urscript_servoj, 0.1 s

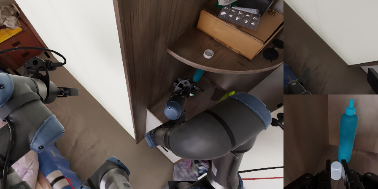R joints -61 -115 -137 31 40 32, 598 -273 145, 80 -42 -43, -46 -89 1, 19. L joints -45 -55 -111 -85 70 40, 376 291 415, 46 -1 -89, 1 -100 2, 88. Camera 73 -10 985, 46 1 -89, 1 -100 0
servoj([-1.0669, -2.0049, -2.3856, 0.5398, 0.7067, 0.5547]) # right
rq_move(201) # right
servoj([-0.7788, -0.9521, -1.9295, -1.4839, 1.2288, 0.6993]) # left
rq_move(0) # left

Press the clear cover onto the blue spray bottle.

servoj([-1.1850, -1.9190, -2.2909, 0.4386, 0.7994, 0.4480]) # right
rq_move(255) # right
